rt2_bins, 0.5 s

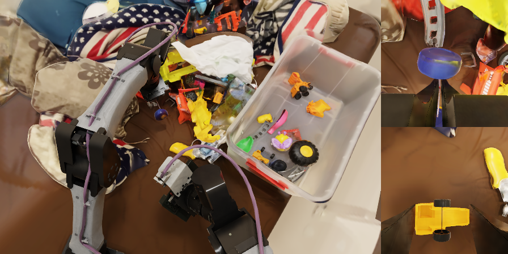R 235 62 117, 25 72 -64, 95 -31 3, 67. L 490 233 84, 25 22 -94, 70 -71 2, 3. Camera 145 2 770, 38 12 -92, 29 -96 -1

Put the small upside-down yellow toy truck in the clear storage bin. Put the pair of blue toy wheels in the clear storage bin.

0 128 128 128 128 128 128 175 127 128 128 128 128 129 255
